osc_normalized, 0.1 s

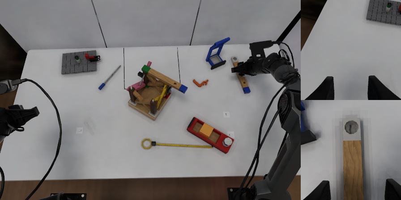R 520 -394 48, 50 6 -86, 12 -99 0, 52. L 240 378 312, 66 20 -72, 29 -96 0, 32. Camera 1 4 861, 43 1 -90, -3 -100 -2

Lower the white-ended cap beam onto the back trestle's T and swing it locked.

[0.015, -0.001, -0.027, 0.000, 0.000, 0.000, -0.05, 0.000, 0.000, 0.000, 0.000, 0.000, 0.000, 0.34]
